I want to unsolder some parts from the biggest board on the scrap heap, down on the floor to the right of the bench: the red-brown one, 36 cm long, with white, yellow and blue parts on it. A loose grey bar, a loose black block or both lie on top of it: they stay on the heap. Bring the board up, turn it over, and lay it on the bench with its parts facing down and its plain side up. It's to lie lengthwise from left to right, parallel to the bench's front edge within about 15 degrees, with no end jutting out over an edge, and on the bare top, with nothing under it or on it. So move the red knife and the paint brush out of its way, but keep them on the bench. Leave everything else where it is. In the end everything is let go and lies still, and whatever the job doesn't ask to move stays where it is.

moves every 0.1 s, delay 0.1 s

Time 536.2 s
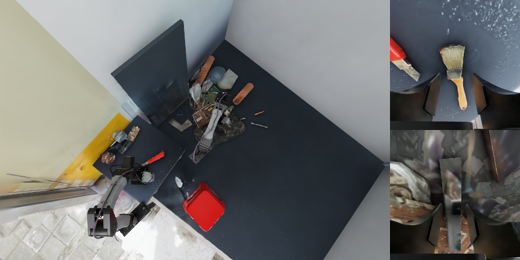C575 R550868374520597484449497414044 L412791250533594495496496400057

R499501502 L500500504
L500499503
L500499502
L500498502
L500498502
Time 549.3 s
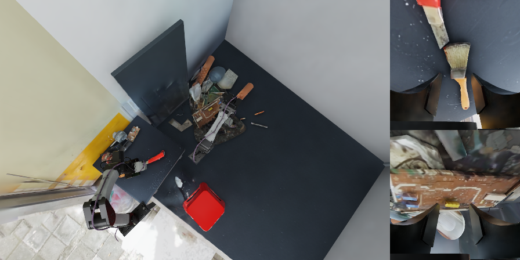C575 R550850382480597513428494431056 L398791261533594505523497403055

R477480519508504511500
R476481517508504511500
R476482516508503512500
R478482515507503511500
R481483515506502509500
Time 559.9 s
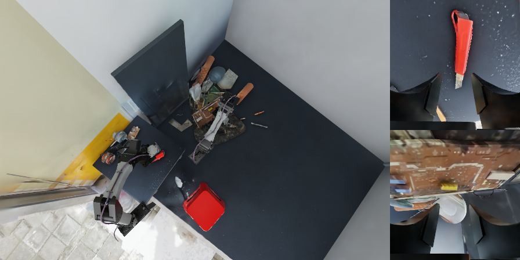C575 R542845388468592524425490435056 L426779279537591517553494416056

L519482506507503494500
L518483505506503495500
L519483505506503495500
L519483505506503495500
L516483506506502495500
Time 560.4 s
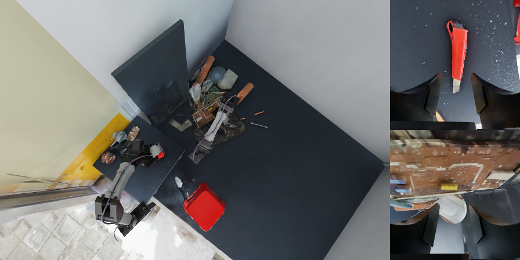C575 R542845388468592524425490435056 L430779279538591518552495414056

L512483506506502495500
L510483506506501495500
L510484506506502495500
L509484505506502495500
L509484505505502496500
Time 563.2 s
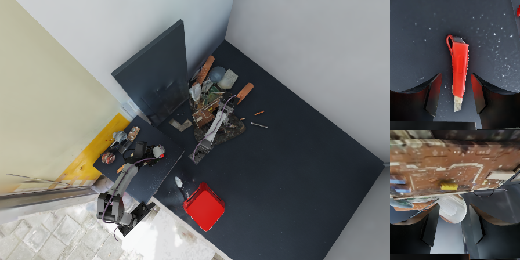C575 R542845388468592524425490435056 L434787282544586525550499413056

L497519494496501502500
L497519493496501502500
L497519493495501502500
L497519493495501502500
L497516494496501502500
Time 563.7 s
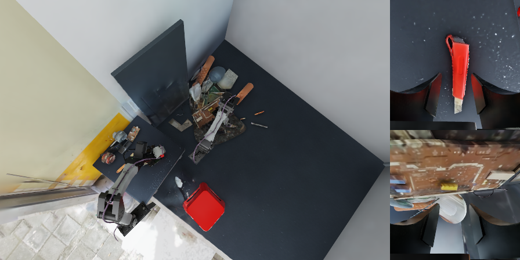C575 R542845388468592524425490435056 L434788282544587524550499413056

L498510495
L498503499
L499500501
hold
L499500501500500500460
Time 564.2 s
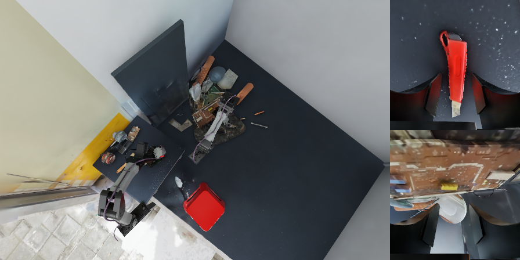C575 R542845388468592524425490435056 L433791280543588521549497413056

L499500501500500500460
L499500501500500500461
L499500501500500500471
L499500501500500500471
L500500501500500500471
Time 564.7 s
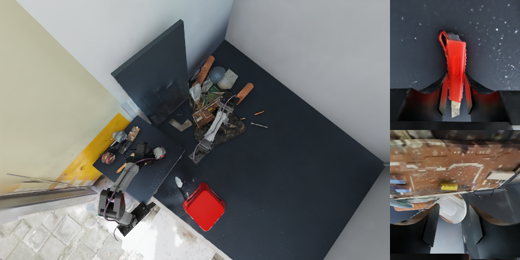C575 R542845388468592524425490435056 L433791280543588521548497412030

L500488501
L500475501
L500463501
L500452502
L500458501
L500466499
L500473498
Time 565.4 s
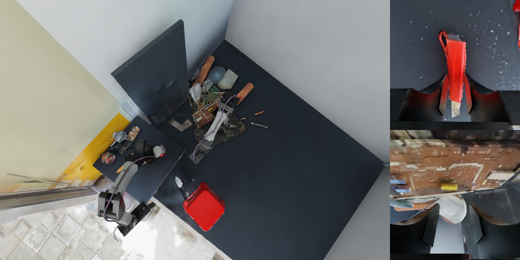C575 R542845388468592524425490435056 L433785281543588519548495412030

L500477500
L500476502504499499490
L501476504504499499490
L501478504505500499490
L501485504503500499490
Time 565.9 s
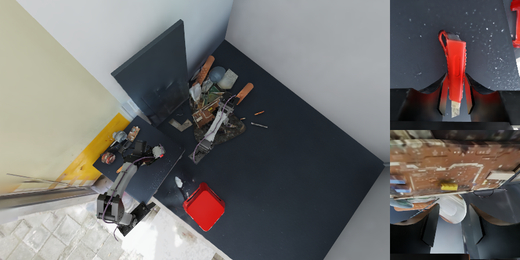C575 R542845388468592524425490435056 L433782280543588519548495412030

L500494501
hold
L500503498
L500503499
L501503500
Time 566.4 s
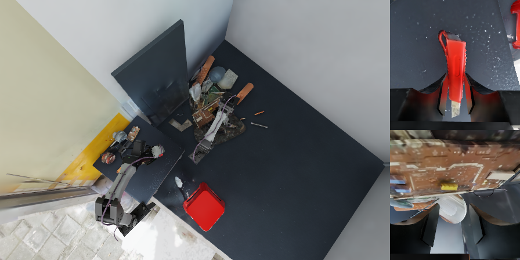C575 R542845388468592524425490435056 L433778280543588521548497412030

L501503500
L501503500
L500503500
L500503500
L501503500
L501502500
L501502500
L500502500
L500502500
L501502500
L501502500
L501502500
R495509509499502500500 L491502512500496500490
R489518518499504499500 L482502524500493500490
R485525523498505499500 L476501532500491500490
R483535520498504500500 L472499535500489500490
R489541517499504500500 L472499533499489500490
R497541515501504499500 L474500530498489500490
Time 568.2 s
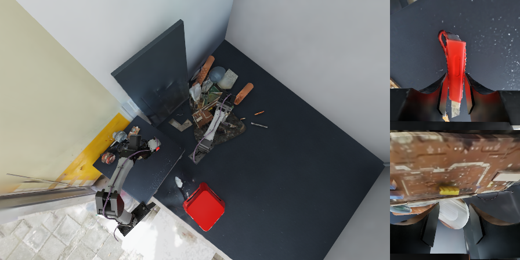C575 R537853394468592522424488437056 L426779293542587527556499417030

R500528511501504498500 L473501529497488500490
R500515508502502498500 L472502528497488501490
R500505508503501498500 L472502527497488501490
R501504509503501498500 L473509523497489501490
R501504507503501498500 L476514519496489501490
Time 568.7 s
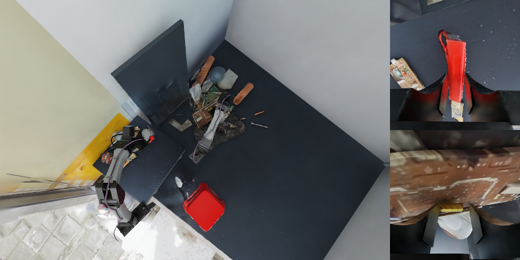C575 R537860395468592522422488439056 L417779308539586533566499424030

R501504507502501498500 L479516513496491501490
R500505505 L486518506496493502490
R499504502 L490517501497495502490
R499503500 L493516500498496502490
R500502499 L493516501499496502490
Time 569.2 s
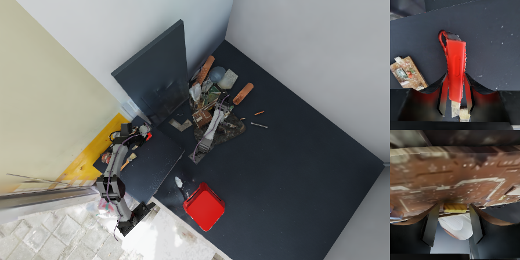C575 R537861397470592524421490439056 L413784311538587532569496428030

L493518501499496503490
L493519499499497503490
L493521497498497503490
L493522497498497502490
L493520498498497502490
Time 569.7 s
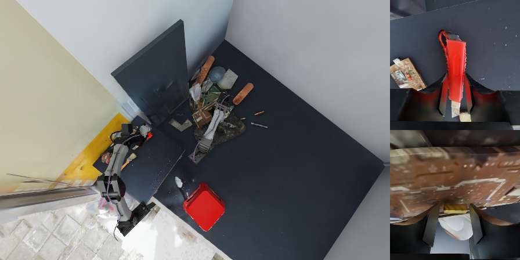C575 R537861397470592524421490439056 L413786312538587533570496428030

L493517498499497503490
L493514497499497503490
L493512497499497502490
L493510497499497502490
L493509498499497503490
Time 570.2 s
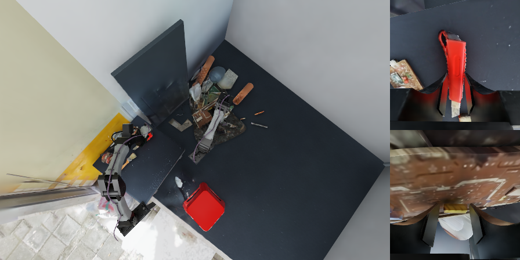C575 R537861397470592524421490439056 L413789312538587533570496428030

L493508498498497502490
L494505499499497502490
L496503499
L498503499
hold
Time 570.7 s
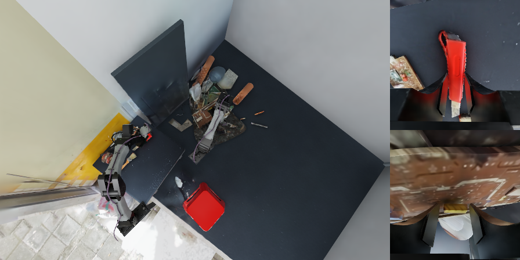C575 R537861397470592524421490439056 L411791311535588533572497430030

hold
hold
hold
R499500499500500500460 L501500500500501500529
R499500499500500500460 L501500500500501500529
R500499499500500500460 L501500500500501500525
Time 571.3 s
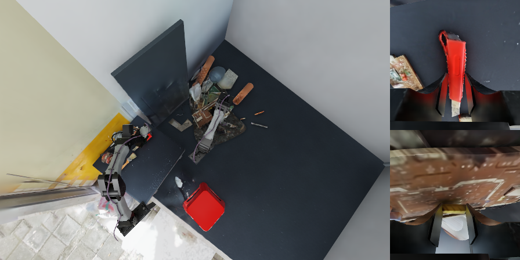C575 R537861397469592524421490439041 L411791311535588533572497431044

R500499500501500500460
R500499500501500500460
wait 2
R501493503 L501494500
R502486505 L501488500
R502472506 L501483500
R502457508 L501477500
R502457509 L501478501
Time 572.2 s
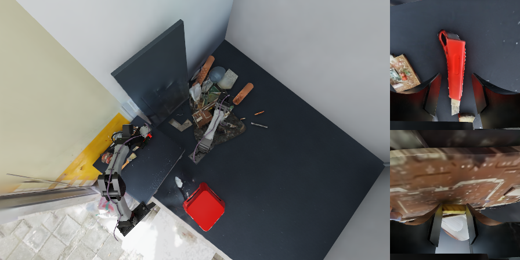C575 R537861395470593522421489440042 L411790311535588532572497431057

R502444511503498499490 L501475500
R502434512506496497490 L501472499
R501436511507495497490 L501472499
R497433498507491495490 L501462499
R493432483507487492490 L501453497502500499500
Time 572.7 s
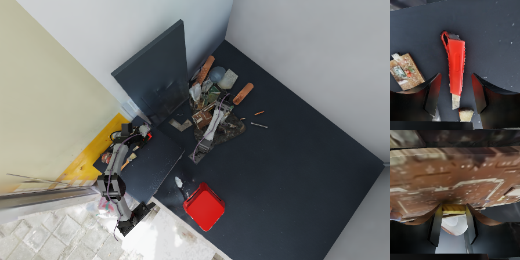C575 R537849390474595519422491438042 L411786311535589531572496431057

R489429470507484489490 L500443491504498498500
R491427472509483487490 L499437484506497497500
R493428483513481486490 L498430476508495496500
R494430491515480485490 L498430470508493494500
R491432497516479486490 L498435467508492493500
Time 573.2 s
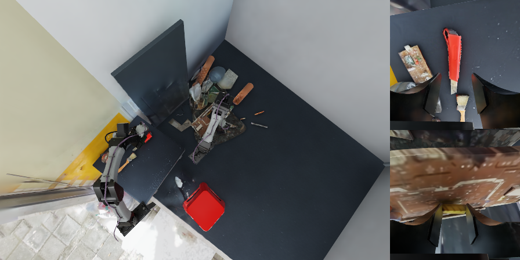C575 R531830372482597514432498427042 L410773308534587535574498432057

R488435499517478486490 L500440466508492492500
R485436504518477488490 L501444466508492491500
R483437506517477489490 L501443468509492491500
R481438508517477489490 L501441469510492491500
R479438507517476490490 L501441469511493492500
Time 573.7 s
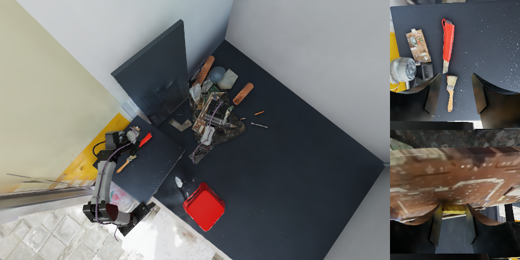C575 R526809369493596527454521413042 L408755296535582545580499440057

R477439505517476490490 L501443467510493492500
R477440504517476490490 L502445465509493491500
R477440504517476490490 L502447464508493491500
R477439505518476490490 L502449462507493491500
R477438505518476490490 L503449460507493491500
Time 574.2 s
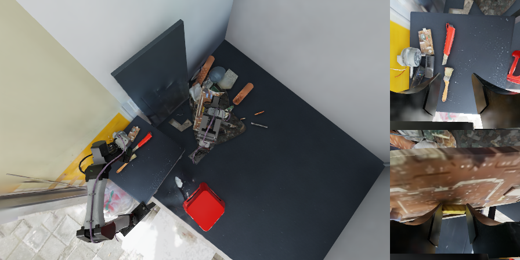C575 R517789369494591541486540409042 L406734286535572560586500449057

R477436506519476490490 L503450459507493491500
R477433508520476490490 L503451459507493491500
R478427513522476490490 L503452459507493491500
R478421517524476490490 L503451460507493491500
R477418518526475491490 L503448460508494491500
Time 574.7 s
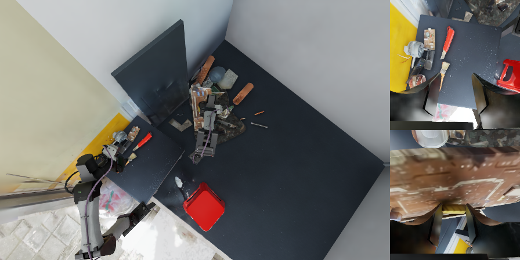C575 R510777367492587548513548414042 L405721275534565568591497458057

R483433516523482494490 L505456470508496493500
R488448514518488497490 L507467479507498495500
R492460512515492499490 L508479486505500497500
R492462513514494501490 L507483490504501497500
R493460517515495501490 L506483491504501498500
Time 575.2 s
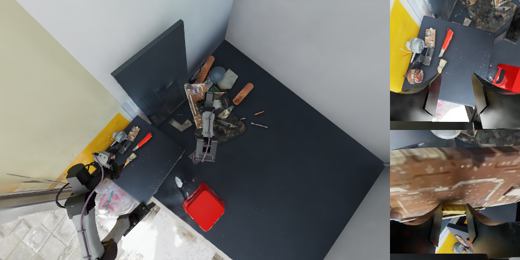C575 R507768366490585552529553420042 L404713269533561572593494463057

R493459518516495501490 L506483491505501498500
R493462518516496501490 L505483492505501499500
R495471513513497501490 L503486494504501499500
R497484509508498501490 L502491497
R499493507504499501490
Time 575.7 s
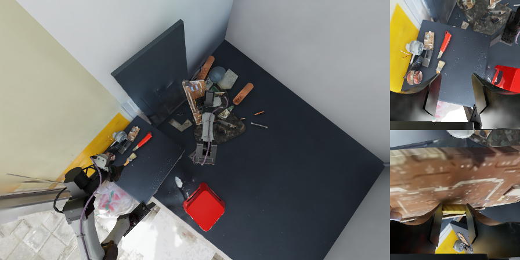C575 R505759370487578561532562428042 L406708266535557574592494461057

R501497506 L499503500
R501497506 L499503501
R502498505 L499503501
R502499504 L499503501
R502501502 L499503501
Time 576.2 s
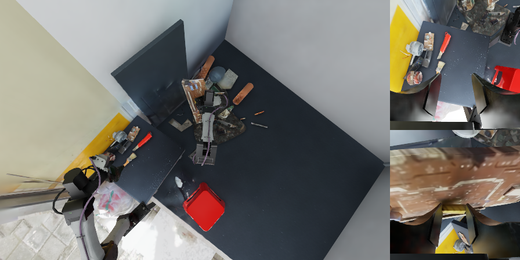C575 R504758371486576563532564430042 L406708266535557574592494461057

R502502501 L499503501
R501503500 L499503501
R501503500 L500502501
R500502500 L500502501
L500502501
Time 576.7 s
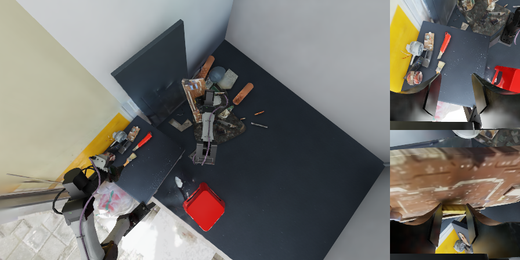C575 R504758371486576563532564430042 L406708266535557574592494461057

L500502501
L500502501
L500502501
L500502501
L500502501
R494499499503495495490 L500502501
R487498498506489490490 L500502501
R481497497509484486490
R480496496511482483490
R483496495512483481490
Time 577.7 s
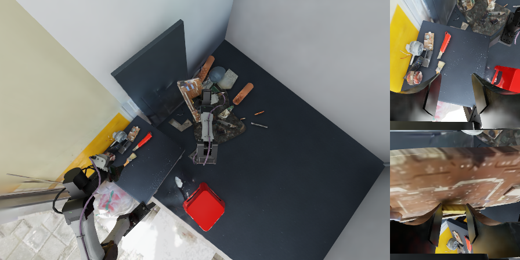C575 R498757371482574565547564439042 L406708266535558574592493461057

R485497495512483480490
R485500494512484480490
R486502493512484480490
R485502492513485480490
R485501491514485480490
